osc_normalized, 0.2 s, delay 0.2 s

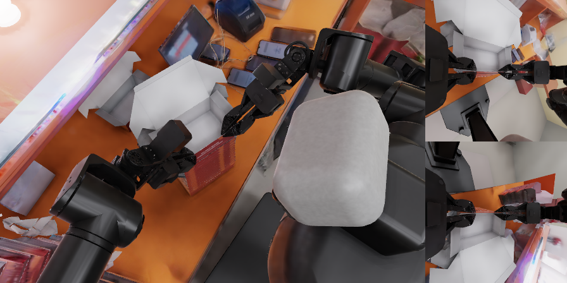R 323 -114 279, 29 71 -64, 95 -29 11, 2. L 354 -13 278, -11 -63 -77, -95 29 -11, 2. Camera 139 190 1032, 24 -32 -92, -80 -59 0

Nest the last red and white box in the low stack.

[-0.008, 0.002, -0.074, 0.000, 0.000, 0.000, 1.00, -0.005, -0.002, -0.075, 0.000, 0.000, 0.000, 1.00]
